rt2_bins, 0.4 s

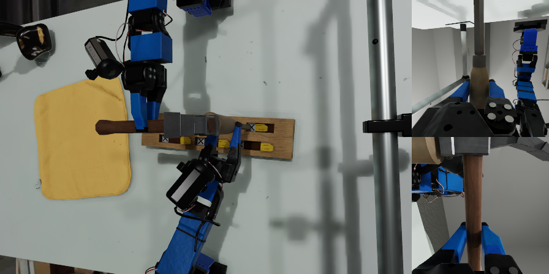R -8 -30 301, -3 100 -1, 5 1 100, 16. L -100 -26 179, -30 -95 -8, 95 -30 1, 29. Camera -273 -21 699, 38 2 -93, -92 -3 -38

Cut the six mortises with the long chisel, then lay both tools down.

0 128 127 168 127 188 128 255 128 128 128 128 128 128 255
